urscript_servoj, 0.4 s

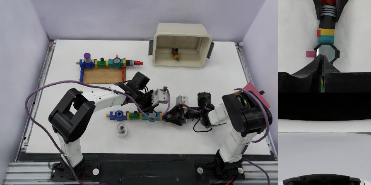R joints 12 103 22 40 -65 -38, 251 -103 25, 12 96 -26, -99 13 0, 32. L joints -42 104 65 -18 31 37, 263 -23 66, 0 -69 -72, -100 -2 1, 0. Camera -184 49 954, 52 -1 -85, -1 -100 1
servoj([0.2017, 1.7941, 0.3918, 0.6924, -1.1400, -0.6586]) # right
rq_move(168) # right
servoj([-0.7301, 1.8170, 1.1342, -0.3096, 0.5404, 0.6434]) # left
rq_move(255) # left

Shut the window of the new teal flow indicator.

rq_move(255) # right
servoj([-0.7318, 1.7927, 1.1451, -0.3271, 0.5399, 0.6406]) # left
